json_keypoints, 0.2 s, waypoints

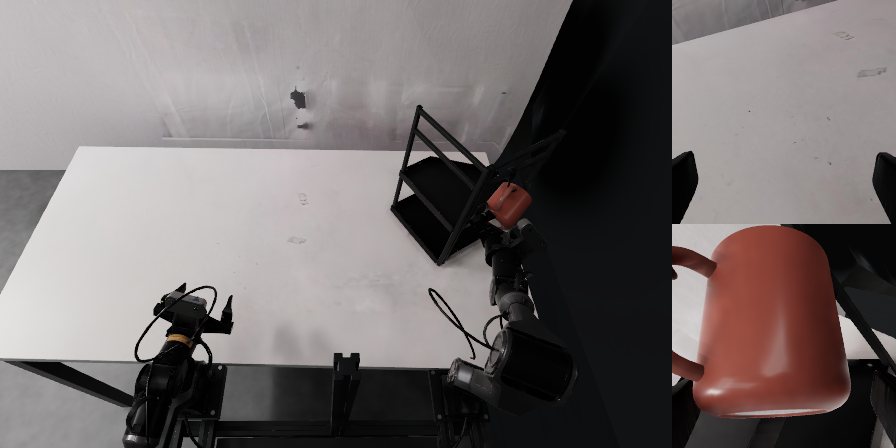R 352 -399 201, 94 -25 -23, -34 -72 -60, 100. L 173 280 145, 92 -9 -38, -17 -97 -19, 100. Camera -181 -2 951, 57 -1 -82, 1 -100 2
{"right": {"points": [238.9, -369.0, 229.3, 372.2, -356.3, 237.5, 331.0, -442.4, 165.2]}, "left": {"points": [62.8, 290.2, 190.9, 162.7, 221.7, 133.3, 183.5, 337.4, 156.5]}}

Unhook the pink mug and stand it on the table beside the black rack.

{"right": {"points": [245.5, -371.3, 227.4, 378.3, -357.9, 241.1, 340.6, -444.3, 167.2]}}
